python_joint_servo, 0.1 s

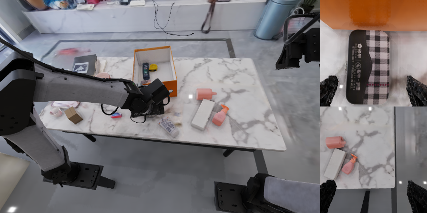R joints -14 78 99 -84 -5 -12, 279 -360 307, 46 -2 -89, -2 -100 1, 94. L joints -50 107 63 -29 -26 -59, 301 67 31, 50 8 -86, 21 -98 3, 91. Camera -41 -76 552, 56 15 -81, 14 -99 -8
right.servo_j([-0.245, 1.362, 1.724, -1.462, -0.093, -0.206])
right.gripper.move(0.094)
left.servo_j([-0.873, 1.865, 1.098, -0.512, -0.451, -1.028])
left.gripper.move(0.091)

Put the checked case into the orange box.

left.servo_j([-0.861, 1.896, 1.095, -0.494, -0.452, -1.006])
left.gripper.move(0.092)
